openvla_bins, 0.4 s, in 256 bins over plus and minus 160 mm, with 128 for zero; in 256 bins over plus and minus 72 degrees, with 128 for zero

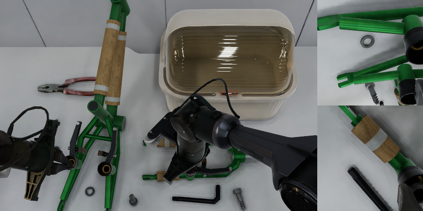R 74 140 826, 5 53 85, 65 -66 37, 23. L -207 132 784, 44 30 84, 21 -95 22, 0. Camera 852, -5 -54 -84

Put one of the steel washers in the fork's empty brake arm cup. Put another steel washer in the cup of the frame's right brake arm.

126 128 129 128 128 128 0 128 128 128 128 128 128 0
